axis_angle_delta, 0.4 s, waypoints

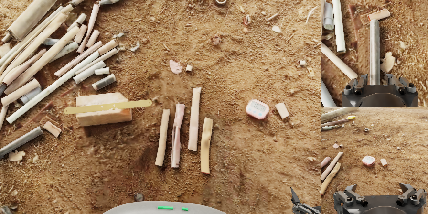R 289 -354 215, 77 18 -61, 23 -97 1, 97. L 320 593 30, 21 -27 -94, -78 -62 0, 39. Camera 125 35 1239, 32 3 -95, 11 -99 0

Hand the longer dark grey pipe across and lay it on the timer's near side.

left position: 0.3 -0.1 -1.4; rotation: 0.92 0.10 0.38 0.3; gripper: 0.0
